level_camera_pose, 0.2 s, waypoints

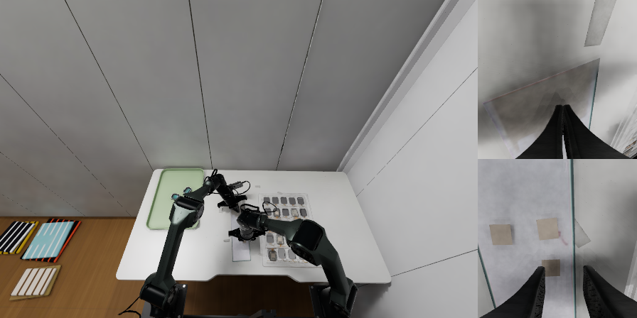R 50 946 315, 3 100 -1, 100 -3 3, 30. L 10 960 467, 46 85 -25, 88 -47 5, 0. Camera 977, 1 76 65, 100 -1 0
R513736329503600499600497503030 L503740367546585475588453505000

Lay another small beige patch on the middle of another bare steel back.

R509738327501600500600499502030 L501743366544585473589455506000
